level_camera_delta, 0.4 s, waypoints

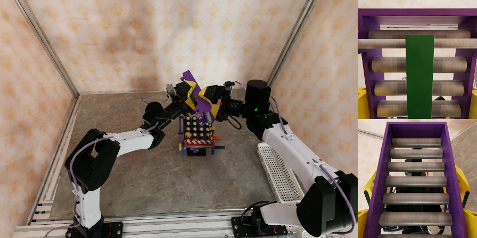R 102 499 480, -87 20 44, 30 94 17, 92. L 72 499 529, 76 -34 56, -29 -94 -17, 88. Camera 833, 1 78 62, 100 -2 0

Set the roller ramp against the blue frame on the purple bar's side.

R493503503499498501501 L500500500500500500459
